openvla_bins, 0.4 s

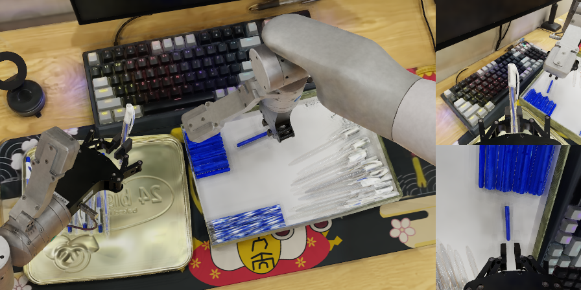R 84 -31 1117, -2 30 95, -41 -87 27, 11. L -137 -1 1001, 55 -60 58, 82 52 -25, 8. Camera 1075, 0 -33 -94

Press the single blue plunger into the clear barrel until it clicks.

128 130 132 128 128 128 45 128 128 128 128 128 128 0
